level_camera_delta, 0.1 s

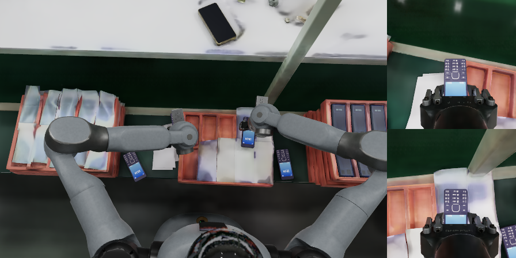R 240 1242 403, 2 98 18, 99 1 -12, 54. L -54 1232 411, -8 91 41, 98 -1 19, 54. Camera 1328, 0 95 31, 100 0 0

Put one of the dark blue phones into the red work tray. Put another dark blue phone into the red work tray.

R440502507500493500488 L537508504500517501488
